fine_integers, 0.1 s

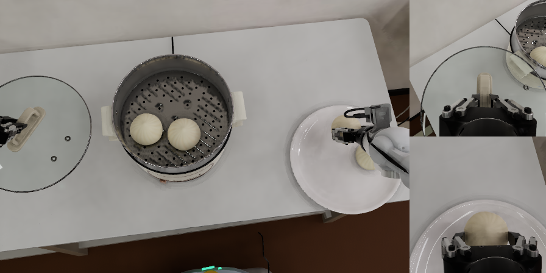R 556 -404 74, 45 1 -89, 2 -100 0, 76. L 551 398 308, 38 -26 -89, -56 -83 0, 18. Camera 188 18 1241, 31 -2 -95, -8 -100 0
55606,-40355,7399,-30491,-247,-7333,7568,55128,39763,30818,27968,-8615,6777,1846

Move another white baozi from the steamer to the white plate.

55627,-40381,4230,-30488,-272,-7324,7354,55123,39774,30817,27968,-8603,6801,0
